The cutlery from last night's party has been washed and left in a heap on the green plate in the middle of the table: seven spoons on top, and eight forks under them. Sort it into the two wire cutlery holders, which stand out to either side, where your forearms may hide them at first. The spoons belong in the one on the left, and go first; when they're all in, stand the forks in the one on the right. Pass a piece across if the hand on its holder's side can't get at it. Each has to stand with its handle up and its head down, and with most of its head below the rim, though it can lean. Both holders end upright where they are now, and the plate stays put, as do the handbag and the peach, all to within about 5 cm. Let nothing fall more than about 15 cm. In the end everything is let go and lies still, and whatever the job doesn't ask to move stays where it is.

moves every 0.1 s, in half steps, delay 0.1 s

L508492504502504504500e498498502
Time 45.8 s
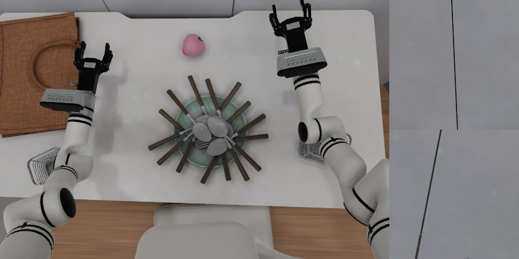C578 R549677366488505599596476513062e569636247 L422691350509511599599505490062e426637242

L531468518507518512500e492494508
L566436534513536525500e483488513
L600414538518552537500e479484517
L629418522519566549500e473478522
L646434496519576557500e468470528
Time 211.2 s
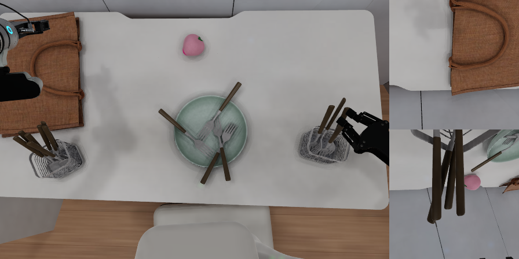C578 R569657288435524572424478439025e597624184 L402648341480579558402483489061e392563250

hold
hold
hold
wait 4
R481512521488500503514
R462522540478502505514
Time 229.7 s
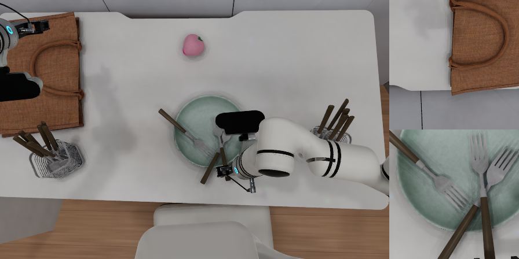C578 R512702260485599492598516511038e577624258 L402648341480579558402483489061e392563250

R490536497e494504500
R494536500
R492530498
R494516496500500500461
R496504496500498500461
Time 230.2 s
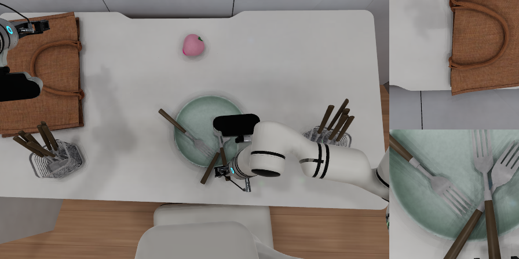C578 R510710260485599492598516510031e576626257 L402648341480579558402483489061e392563250

R498500498500498500475
R498500498500500500487
R498500498500500502487
R498500498500500502487
R498482500
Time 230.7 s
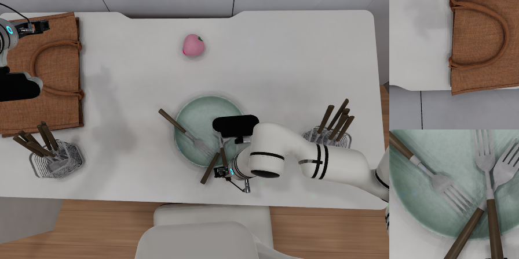C578 R510710260484598492598516511013e576626257 L402648341480579558402483489061e392563250

R500466502
R498434504
R500412504
R507414512498508506490e520454529
R517424521495520510490e541454516
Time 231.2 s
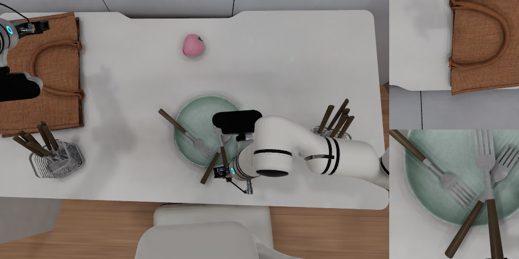C578 R510696259483598490598518509013e577621260 L402648341480579558402483489061e392563250

R526432530493528510490
R524434527491530512490
R526436528491532514490
R526436528491532514490
R529438526489532513490
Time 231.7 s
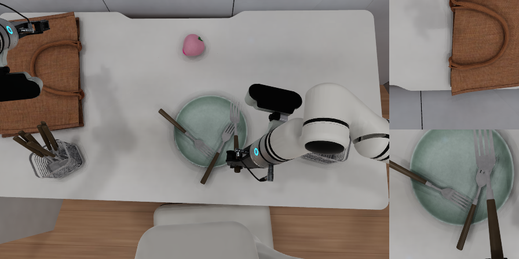C578 R515678265470595488594528482013e589613260 L402648341480579558402483489061e392563250

R529440526491532514490
R529442526491532514490
R529442524491530514490e550468471
R529446524491530514490e546468469
R529448526491530514490
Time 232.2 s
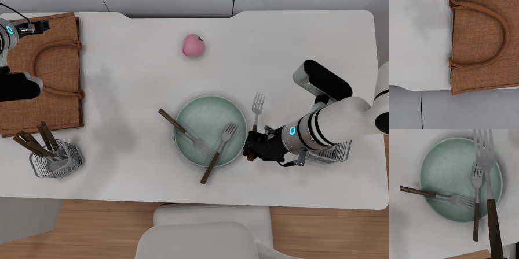C578 R521662270454588489581536455013e601607253 L402648341480579558402483489061e392563250

R517472515496518508490
R508494506
hold
hold
hold
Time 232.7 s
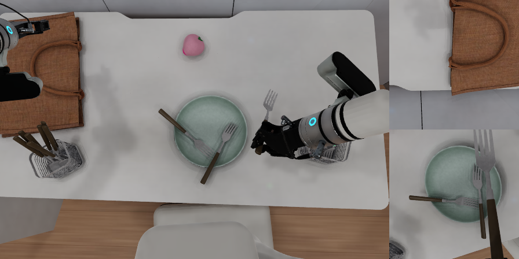C578 R523657272449586492574539446013e606604249 L402648341480579558402483489061e392563250

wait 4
R508482506498510504508
R517464511494520508500
R527452514493528512500
R531448518491532514500
R535452518489532513500
R535454520489534515500
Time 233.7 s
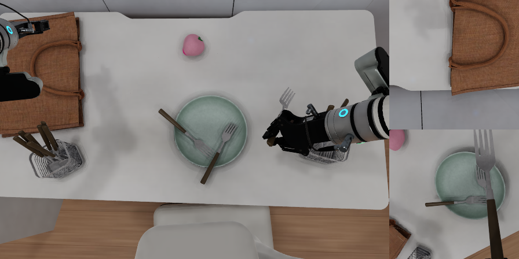C578 R528646275440580499557541429013e612602241 L402648341480579558402483489061e392563250

R537458518489534515500
R537462516489532515500
R537468516487532515500
R537470514487534517500
R539474514487534517500
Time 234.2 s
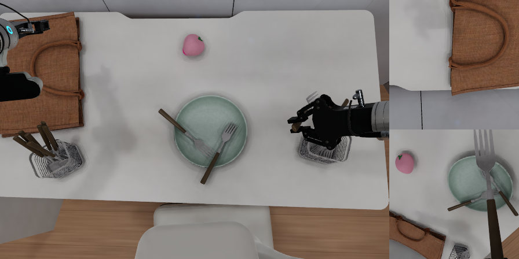C578 R537636280430571510527539412013e617600229 L402648341480579558402483489061e392563250

R541476512487532517500
R541478512487532517500
R543480511487532517500
R543484511487530519500
R545486511487530519500
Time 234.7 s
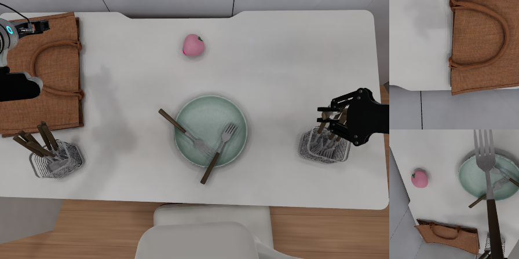C578 R548630283425561524494530405013e619601216 L402648341480579558402483489061e392563250

R546486509485532519500
R546488507487532521500
R546490507487530521500
R546492507485530521500
R546492505487530519500
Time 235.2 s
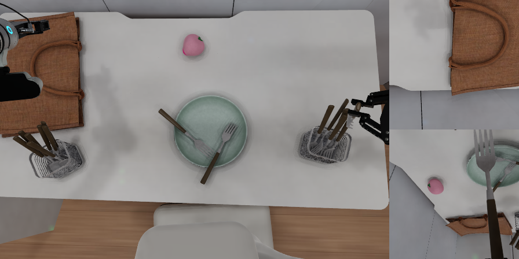C578 R560626285423552538464514408013e618602204 L402648341480579558402483489061e392563250

R548494505487532521500
R548498505487532521500
R548500505489530521500
R546500503489530521500
R546500503487530523500
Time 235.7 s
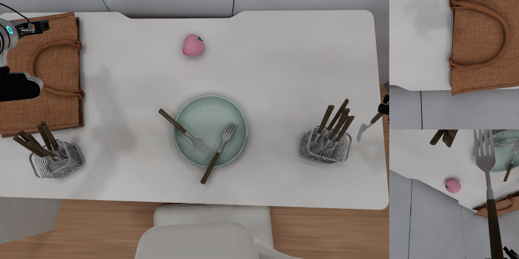C578 R572626286428544553439495421013e615604194 L402648341480579558402483489061e392563250

R542504502489528523500
R540510504489528521500
R528536502491520516500
R518560501495512510500
R508548500498508506500e482538499
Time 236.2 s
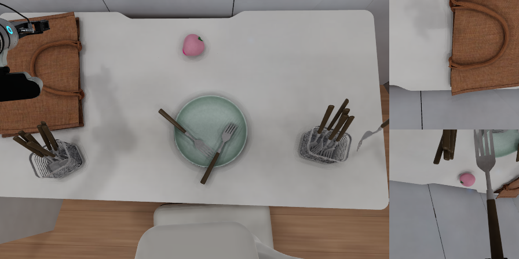C578 R582631287434538564426477437013e612607188 L402648341480579558402483489061e392563250

R502546500e482538503
R496558500
R496572500
R496542500
R496542498
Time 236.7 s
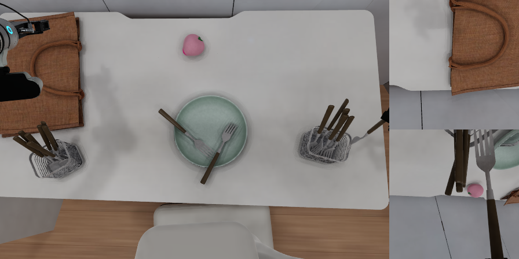C578 R583645287435538566424476440013e607616188 L402648341480579558402483489061e392563250

R496560496
R496570494
R496566492
R497568488
R496560492
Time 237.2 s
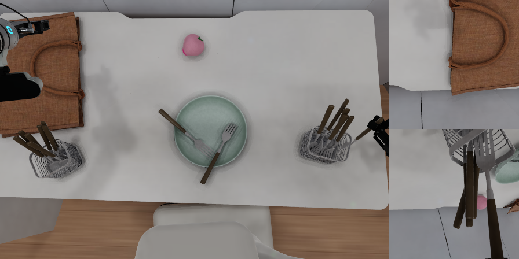C578 R583661285435538566424477439013e603622190 L402648341480579558402483489061e392563250

R496550496
R494540498
R494536498
R494518500500498504514
R494506500498498504513
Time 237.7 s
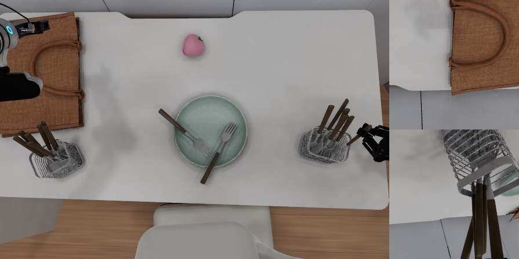C578 R584672284435538566424476440015e601626193 L402648341480579558402483489061e392563250

R496500500500500502509
hold
hold
R496498502
hold
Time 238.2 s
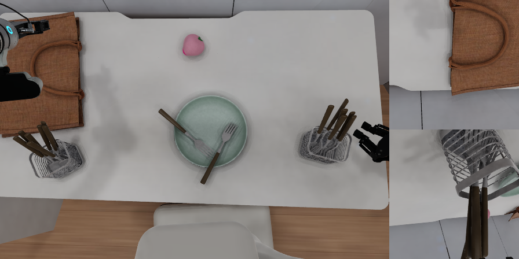C578 R583672284435538566424475439026e601626193 L402648341480579558402483489061e392563250

R498474500
R498448500
R504430500
R504426498
R504456498
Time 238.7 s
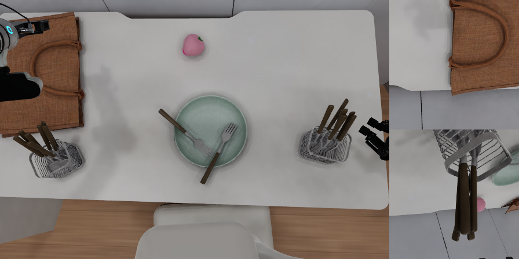C578 R582661284434537566425473440026e602623190 L402648341480579558402483489061e392563250

R502488498
hold
hold
hold
hold
R472508492502492496514
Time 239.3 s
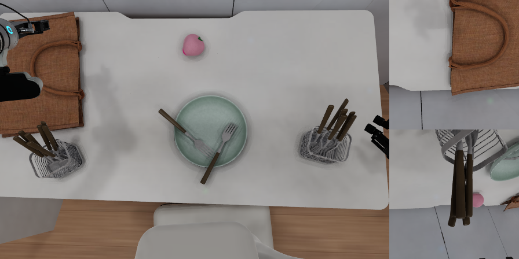C578 R583658284434537566425474439026e603621189 L402648341480579558402483489061e392563250

R443512485504484492514
R445510485504486496508
R447510487506486496500
R437516484506484492500
R429516482506482492500
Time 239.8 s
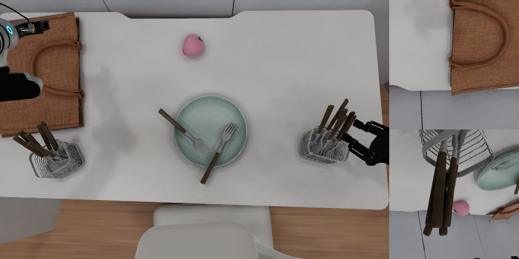C578 R571661281429539559431481430039e601623188 L402648341480579558402483489061e392563250

R453508487504488496500
R453510489504486494500
R441518485507480490500
R431516482507476490500
R431516484507474488500
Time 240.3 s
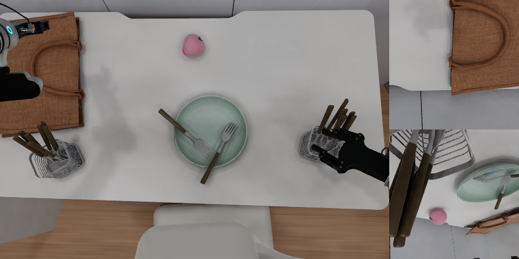C578 R556665277424542549442490419039e598626187 L402648341480579558402483489061e392563250

R431518484509472486500
R445514487507478488500
R447516485509476486500
R439522482509470484500
R457512489507482490500
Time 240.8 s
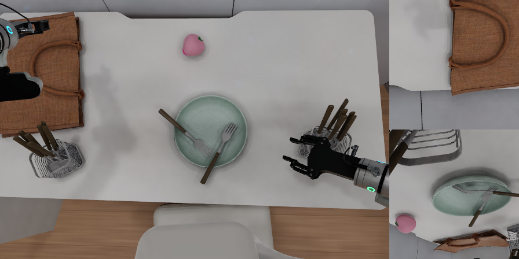C578 R541670272420550534462502408039e598628191 L402648341480579558402483489061e392563250

R462510492507480490500
R453522483509472484500
R447522481511466481500
R451522483513466481500
R455520485513466483500
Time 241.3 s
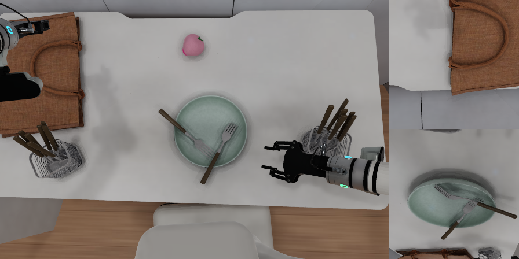C578 R530676268422560519486513402039e599630199 L402648341480579558402483489061e392563250

R459520486513468483500
R461518484515468483500
R461518484515466483500
R461518484515466483500
R461516484517468483500
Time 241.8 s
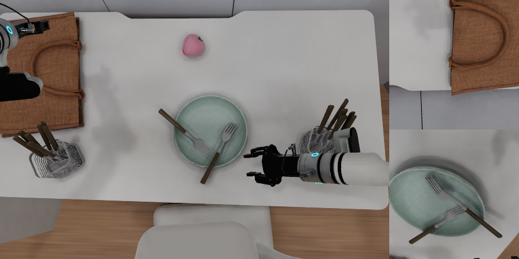C578 R521682264430571505518525405039e599632211 L402648341480579558402483489061e392563250

R461516484517468485500
R461516484517466485500
R461516482517466485500
R459514482517466487500
R461514482517466485500e479502555
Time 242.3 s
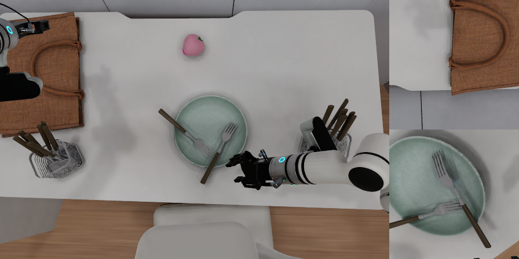C578 R512688260442581498548533419039e595634223 L402648341480579558402483489061e392563250

R463512482517468485500e477500555
R475506487510480493500
R479506489508484494500
R481510489509482490500
R477506487508480492500
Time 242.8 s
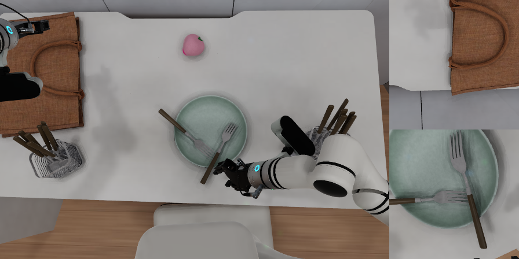C578 R506691257451587497567535435039e590635233 L402648341480579558402483489061e392563250

R483506489506484494500
R486506491504488494500
R488506491504488494500
R486508491504488494500
R488508491504488494500
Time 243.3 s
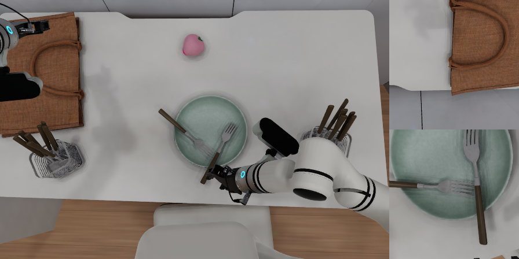C578 R502692255457590496577535446039e585635239 L402648341480579558402483489061e392563250

R490504491504490496500
R496502496
Re499496510
hold
hold
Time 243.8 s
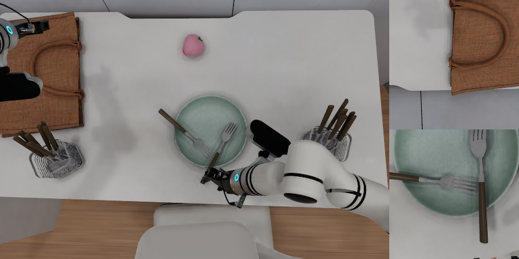C578 R501693254459591496580534451039e582635241 L402648341480579558402483489061e392563250

hold
hold
R494526508498500500500
R489552515494498502500
R485564519494500504500
R485568519494500504500
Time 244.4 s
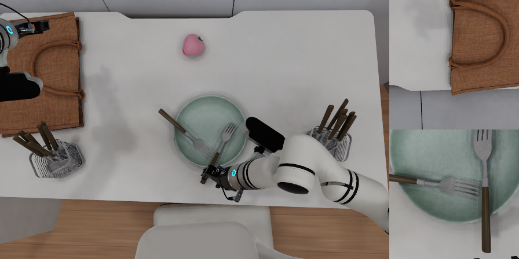C578 R499700256458591494581534452039e582635241 L402648341480579558402483489061e392563250

R489544511e493496512
R490532503e493496514
R486534503
R486534499
R484526497
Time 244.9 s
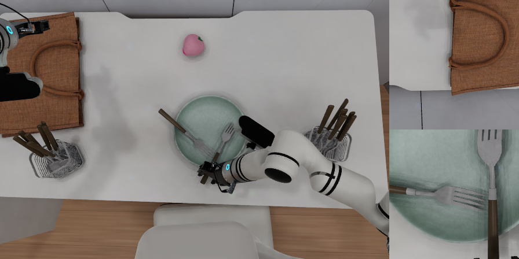C578 R496711258457590491581534451039e580636241 L402648341480579558402483489061e392563250

R490514497498500500461
R496506500498500500461e500496508
R498500502500500500475
R502500502502502500489
R502500502500500500489
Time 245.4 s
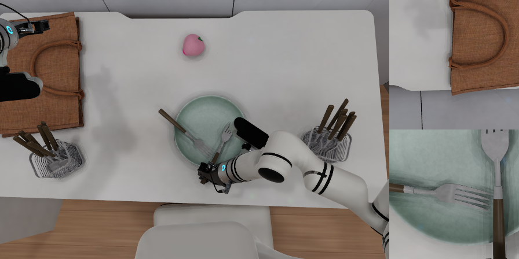C578 R494714258457590491580534451012e578636242 L402648341480579558402483489061e392563250

R502500500500500500489
R502484504
R500468502
R498440502
R498420500
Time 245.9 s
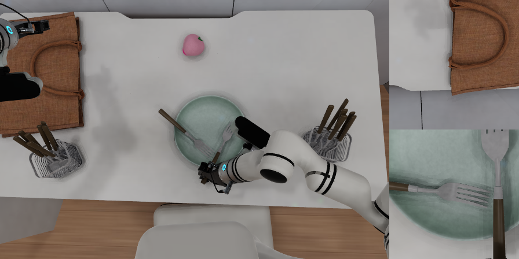C578 R495709258457590491580533450012e579635243 L402648341480579558402483489061e392563250

R512416509500506508490e537466526
R527420518499512512490e561462512
R544428533499520514490
R542430531497524520490
R540436530497526520490
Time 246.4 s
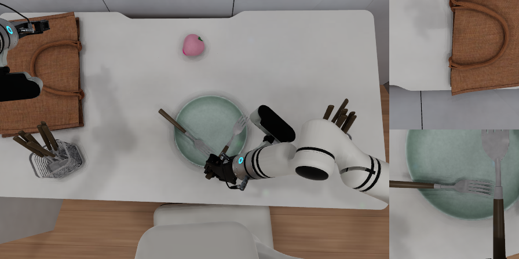C578 R499688261447585494571540441012e590628245 L402648341480579558402483489061e392563250

R534440530497524518490
R521466517497514510490e533478484
R510492507e514486501
hold
hold
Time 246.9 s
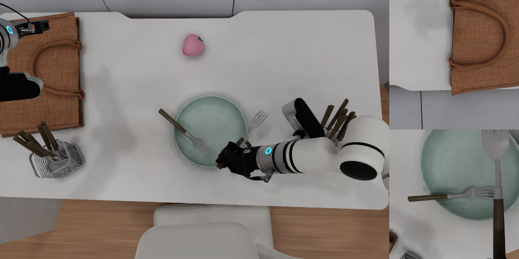C578 R505679266439579500558545432012e600624238 L402648341480579558402483489061e392563250

hold
R503474510498508506508
R511448523495518510500
R522430541495528514500
R525422546493530518500
R529424548493532518500
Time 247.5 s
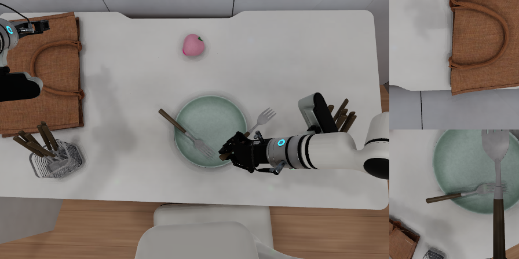C578 R507667271432573506543546422012e604621236 L402648341480579558402483489061e392563250

R529426548495532518500
R532432544495532520500e532472464
R536436544495532520500e530474460
R542442540493532520500
R542444538495530522500
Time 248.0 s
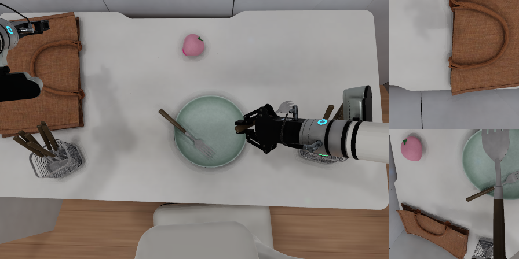C578 R514648283424561523510546412012e611615227 L402648341480579558402483489061e392563250

R546452535495530522500
R550456533493532522500
R553462527493532522500
R555464523495532522500
R557468519495532524500
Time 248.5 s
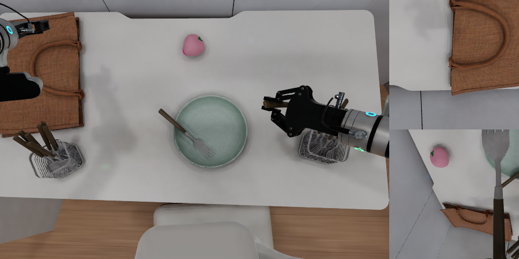C578 R526636291422547541477539411012e613615212 L402648341480579558402483489061e392563250

R557470515495530524500
R561476514495532524500
R563478512495532524500
R564482506495532526500
R566486504495532526500
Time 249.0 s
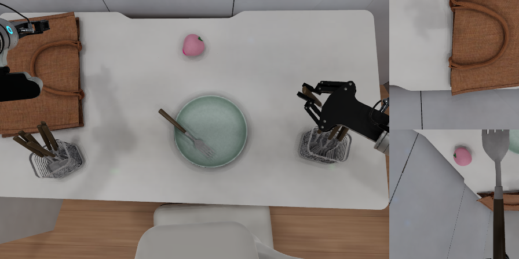C578 R541629294427533560446527420012e608618194 L402648341480579558402483489061e392563250

R566490502495532524500
R566490500497532524500
R564492496497532524500
R562494496495532524500
R558496493497532524500
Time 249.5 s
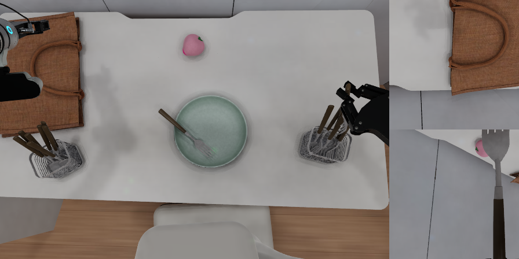C578 R557626294441521578422509438012e596621179 L402648341480579558402483489061e392563250

R555496491499532524500
R550498493499534524500
R545500493499534524500
R531526492499526518500
R524548495499518514500
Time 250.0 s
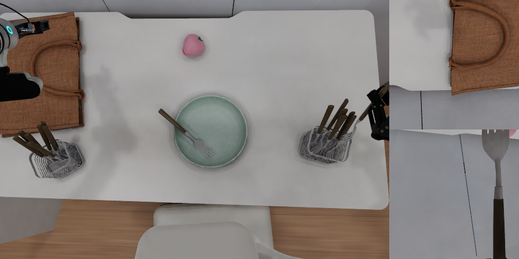C578 R570626292461513591408491462012e581623169 L402648341480579558402483489061e392563250

R514562499497510510500
R506570498500504504500
R502572500
R500544502
R498542500
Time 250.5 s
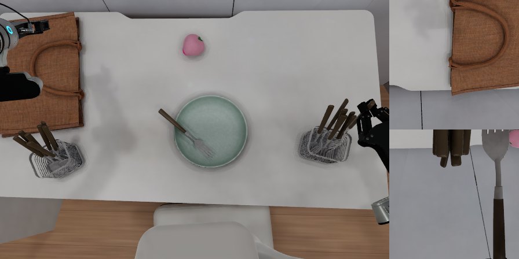C578 R572642291466512593406487467012e570629170 L402648341480579558402483489061e392563250

R496560498
R496570498e491510510
R492568494e496506506
R491572489
R492562494
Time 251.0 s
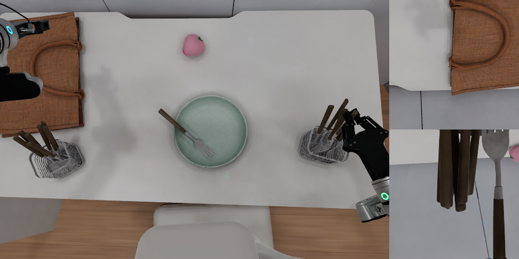C578 R571658290466511593406488467012e568632173 L402648341480579558402483489061e392563250

R494550498
R496540500e510502507
R498534500e516500503
R500522498498500502515
R500508498498500502515
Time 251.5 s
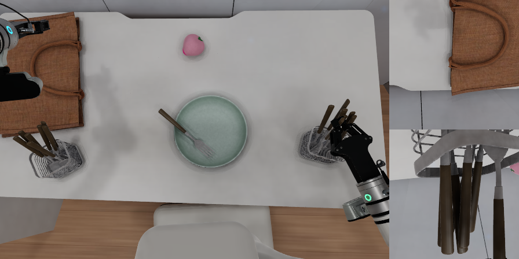C578 R570669289466511593406486468014e568634176 L402648341480579558402483489061e392563250

R500500500500500500510
hold
hold
hold
hold
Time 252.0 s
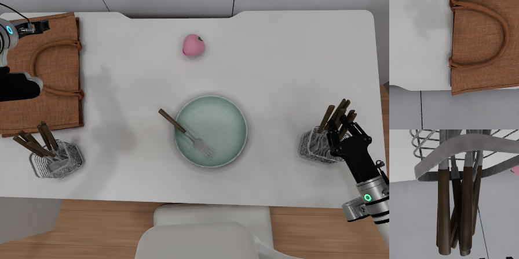C578 R570670289466511593406486468026e568634176 L402648341480579558402483489061e392563250

R500474500
R500448500
R498432498
R498428496
R498456498e517474477
